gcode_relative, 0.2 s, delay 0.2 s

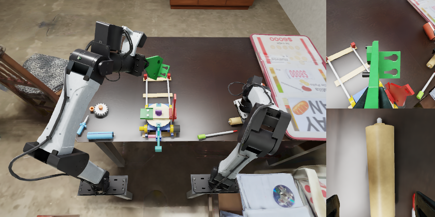R 318 -433 74, 7 -26 -96, -99 -15 -3, 75. L 358 49 396, 59 -55 -60, -54 -81 22, 8. Camera -98 -2 843, 51 -2 -86, -2 -100 2

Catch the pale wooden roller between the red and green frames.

T1 G91 G1 X0.2 Y0.4 Z0.0 A0.0 B0.0 C0.0 S76.4
T2 G91 G1 X0.0 Y0.0 Z0.0 A0.0 B0.0 C0.0 S0.0
